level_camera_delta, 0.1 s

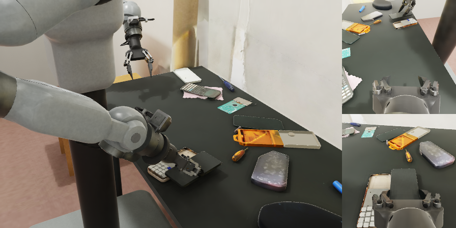R 61 594 757, 52 70 48, 67 2 -75, 77. L -118 535 1262, 22 70 -68, -95 0 -30, 76. Camera 637, 0 49 87, 100 0 0

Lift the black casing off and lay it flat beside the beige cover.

R517510481499499499493 L500500500500500500501
